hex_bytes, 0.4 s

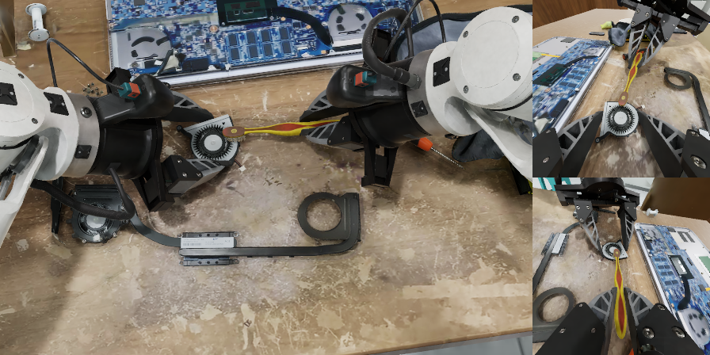R 50 759 383, -64 75 18, 4 -20 98, 12. L -59 780 377, 72 65 26, 34 0 -94, 53. Camera 790, 0 92 40, 100 0 0

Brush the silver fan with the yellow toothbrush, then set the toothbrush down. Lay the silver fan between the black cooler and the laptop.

8667C78947FF7E97F5FFF8008008008008008008E9
